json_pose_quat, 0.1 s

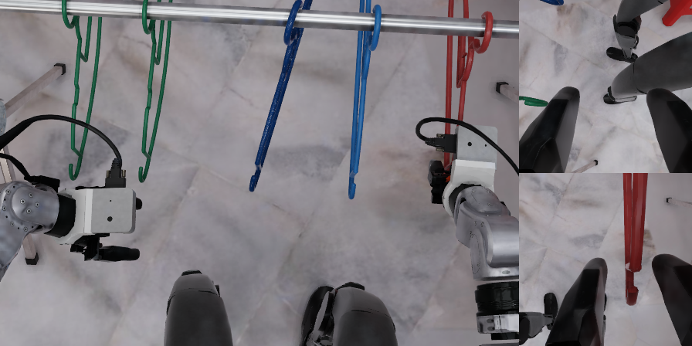R 315 -226 709, 59 -1 -81, -3 -100 -1, 31. L 202 190 785, 0 -61 -80, -100 -3 3, 49. Camera 92 26 1706, 20 1 -98, 5 -100 0
{"right": {"position": [0.315, -0.226, 0.709], "rotation": [0.001, 0.951, -0.013, 0.310], "gripper": 0.031}, "left": {"position": [0.202, 0.190, 0.785], "rotation": [0.233, 0.685, -0.655, 0.219], "gripper": 0.049}}

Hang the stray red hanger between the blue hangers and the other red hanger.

{"right": {"position": [0.298, -0.225, 0.734], "rotation": [0.004, 0.949, -0.007, 0.315], "gripper": 0.050}, "left": {"position": [0.202, 0.189, 0.785], "gripper": 0.050}}
